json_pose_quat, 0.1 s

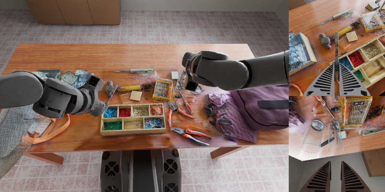R 688 -228 221, 72 -19 -66, 29 96 5, 31. L 520 171 113, 40 -13 -91, -44 -90 -6, 11. Camera 188 22 742, 52 -5 -85, -4 -100 3
{"right": {"position": [0.688, -0.228, 0.221], "rotation": [0.408, 0.144, 0.900, -0.040], "gripper": 0.031}, "left": {"position": [0.520, 0.171, 0.113], "rotation": [0.019, 0.949, -0.228, 0.216], "gripper": 0.011}}

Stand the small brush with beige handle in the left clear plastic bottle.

{"right": {"position": [0.688, -0.227, 0.221], "rotation": [0.409, 0.144, 0.900, -0.039], "gripper": 0.032}, "left": {"position": [0.527, 0.142, 0.124], "rotation": [0.024, 0.929, -0.272, 0.248], "gripper": 0.004}}
